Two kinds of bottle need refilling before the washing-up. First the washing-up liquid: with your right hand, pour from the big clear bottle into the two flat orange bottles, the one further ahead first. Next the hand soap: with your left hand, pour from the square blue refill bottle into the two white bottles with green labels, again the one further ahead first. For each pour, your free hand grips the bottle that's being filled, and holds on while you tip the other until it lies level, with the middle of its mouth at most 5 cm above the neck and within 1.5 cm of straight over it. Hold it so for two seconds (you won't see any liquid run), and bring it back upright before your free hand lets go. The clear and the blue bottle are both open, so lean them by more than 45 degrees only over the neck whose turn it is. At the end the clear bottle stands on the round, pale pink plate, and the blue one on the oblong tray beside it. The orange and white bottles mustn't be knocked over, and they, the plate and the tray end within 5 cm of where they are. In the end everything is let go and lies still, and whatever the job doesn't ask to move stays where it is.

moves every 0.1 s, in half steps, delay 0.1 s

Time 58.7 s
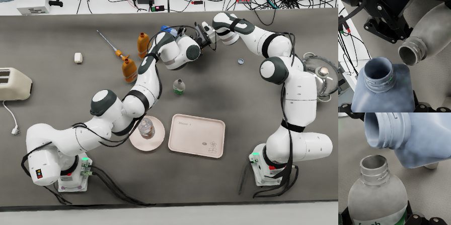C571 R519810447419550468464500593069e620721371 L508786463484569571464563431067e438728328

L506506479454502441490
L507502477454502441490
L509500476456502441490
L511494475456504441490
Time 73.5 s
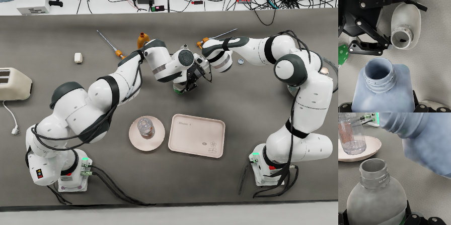C571 R508810390424545454449501586067e621695361 L498787409482592535442518421067e423684314

L505498469455500439490
L503494472455498439490
L498484480456498441490
L494474487456496441490
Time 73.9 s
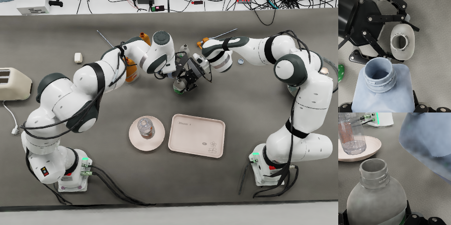C571 R508810390424545454449501586067e621695361 L499788407513599507446513417067e413679322

L488462495457496440490
L484452497458496442490
L480440498456496443490
L481428500456496443490
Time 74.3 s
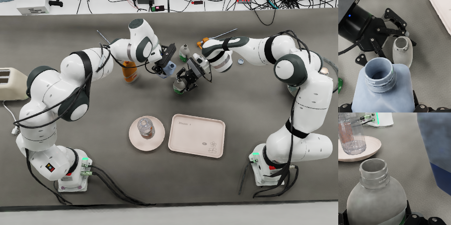C571 R508810390424545454449501586067e621695361 L496786409540590486449509414067e404678330

L484414501457496447490
L485406507461498450490
L487400485471506463490
L488400464481514475490
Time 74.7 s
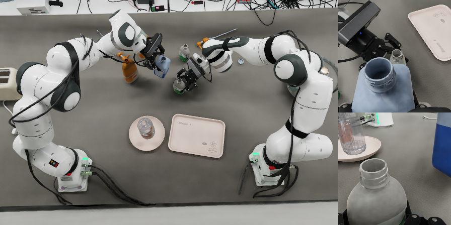C571 R508810391424545454449501586067e621695361 L490776409560573467449503414067e396678335

L504412417489520485490
L517420377492522490490
L533444344496522495490
L537470324497522499490
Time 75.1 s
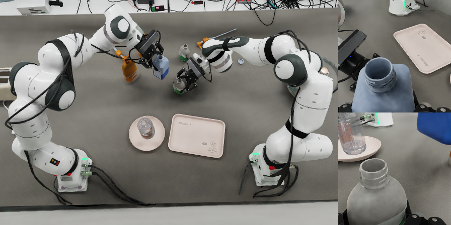C571 R508810391424545454449501586067e621695361 L489766403561567457441502420067e393676335

L546496317498518501490
L551512321500516500490
R500498500500500500523 L561526333500512500490
R500498500500500500523 L571530342502510499490
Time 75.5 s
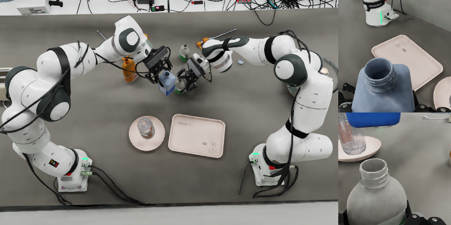C571 R508810391424545454449501586067e621695361 L498764375553566447429501430067e394670325

R503496503502500499523 L580534352499508498490
R508492506502500499517 L586536358499506498490e518498479
R524480515503500497500 L591542365499506498490e527508491
R539468523504500492500 L597548372497506499490
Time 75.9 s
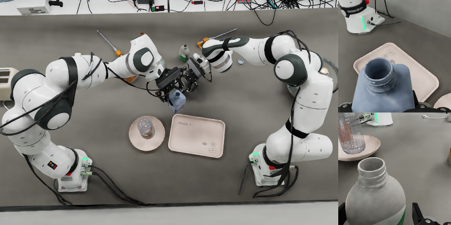C571 R509810391424546455449501586089e621695361 L510770352548567443422502437067e398669321

R561450533507498489500 L602558381496506499490
R577438536510498484500 L608564387496506501490
R593420539512504473500 L613572396496506501490
R604408542514512464500 L618576405496508501490
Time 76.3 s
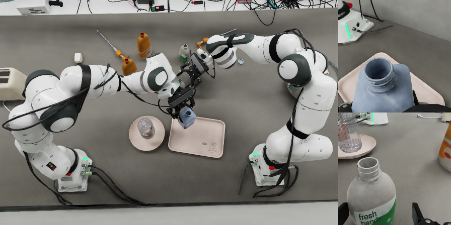C571 R514805398423549459452498588089e624691358 L523779332543567440417503445067e405673321

R607384545514526453500 L597582435496508501490
R607364551516540446500 L572590462496506501490
R608348549514550447500 L545588490
R610338542513556449500 L527582506
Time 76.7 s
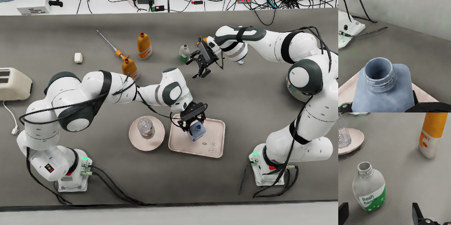C571 R526790409427563474466500594089e625676344 L534792320539566436413503450067e415682324

R610346529509556455500 L518558511
R611358523504556461500 L515538508
R592392512503544470500 L515516506
R574420507501534479500 L512506505
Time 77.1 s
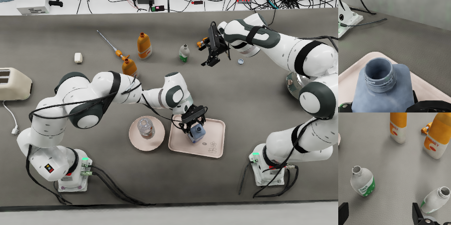C571 R539767416436577496495500600089e623662321 L536802321538566435413502451067e420689328

R549456501499520485500 L511500503
R533480498498512488500 L511500503
R521492500497506490500 L511500501
R515494499498502492500 L511500501
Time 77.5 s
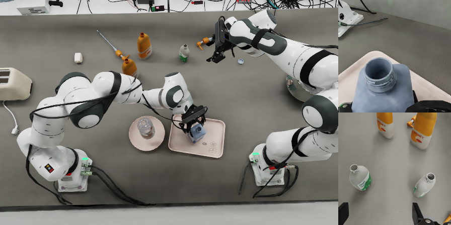C571 R545760416440580504506500600089e622659311 L536803321539566435413502451067e420689328

R513490500500502494500 L511500501
R511490501500500494500 L511500501
R509488501 L511500501
R504486499 L509500501
